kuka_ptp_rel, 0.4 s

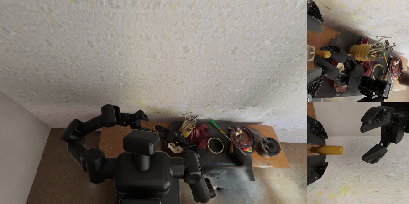R joints 24 -21 6 -110 -20 -13 54, 323 -53 214, 41 91 6, 91 -41 -3, 20. L joints -56 48 -48 -138 76 71 -5, 329 -21 296, 13 -70 -70, -98 -18 -1, 67. Camera -125 -49 1398, 51 0 -86, 0 -100 0

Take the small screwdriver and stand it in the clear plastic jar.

R: GRIP(0.0)
L: PTP_REL {A1 2.39, A2 -0.55, A3 -3.21, A4 0.12, A5 -5.20, A6 -2.55, A7 -0.59}
L: GRIP(33.7)
